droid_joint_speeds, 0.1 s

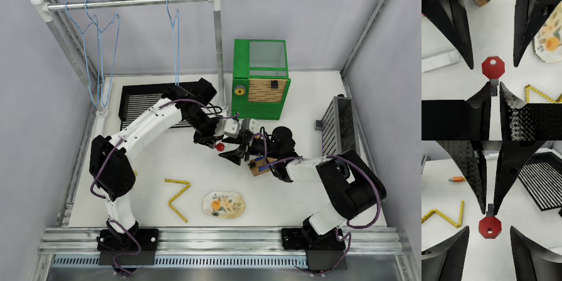R joints 28 89 28 60 -50 -1, 269 -21 167, 21 98 -1, 98 -21 -1, 50. L joints -38 107 100 -68 30 60, 275 12 177, -14 -54 -83, -97 24 1, 11. Camera -174 -13 980, 50 4 -87, 0 -100 -4

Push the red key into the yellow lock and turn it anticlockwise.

[0.00, 0.00, 0.00, 0.00, 0.00, 0.00, 0.48, 0.00, 0.00, 0.00, 0.00, 0.00, 0.00, 1.00]
